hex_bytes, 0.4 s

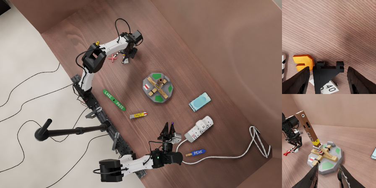R 158 1183 -1, 14 19 97, 92 34 -20, 24. L -82 1380 479, -3 100 0, 90 2 -44, 52. Camera 1406, 0 99 15, 100 0 0

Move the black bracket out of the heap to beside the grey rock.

800800800800800800BFD8008068048028047F9753
